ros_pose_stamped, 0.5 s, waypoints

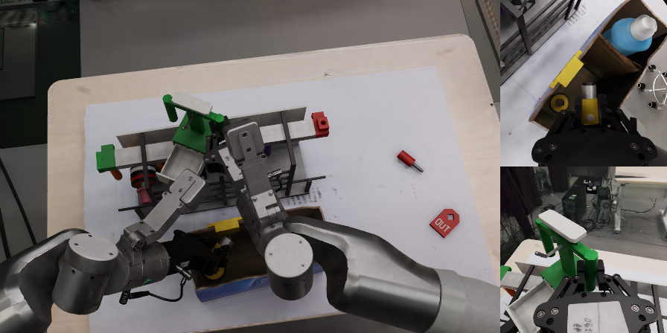R 520 -16 295, 93 26 -26, 27 -96 0, 14. L 360 15 198, 23 -60 -77, -69 -66 31, 19. Camera 175 -16 1030, 35 -5 -93, -13 -99 0
right_pose: {position: {x: 0.5201, y: -0.0156, z: 0.2951}, orientation: {x: -0.786, y: -0.107, z: -0.603, w: 0.082}}
right_gripper: {position: 0.0140}
left_pose: {position: {x: 0.3603, y: 0.0152, z: 0.1978}, orientation: {x: 0.883, y: -0.322, z: 0.226, w: 0.257}}
left_gripper: {position: 0.0190}

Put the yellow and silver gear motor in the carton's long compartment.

right_pose: {position: {x: 0.5202, y: -0.0157, z: 0.2950}, orientation: {x: -0.787, y: -0.106, z: -0.602, w: 0.082}}
right_gripper: {position: 0.0000}
left_pose: {position: {x: 0.3587, y: 0.0161, z: 0.1595}, orientation: {x: 0.883, y: -0.320, z: 0.221, w: 0.261}}
left_gripper: {position: 0.0319}
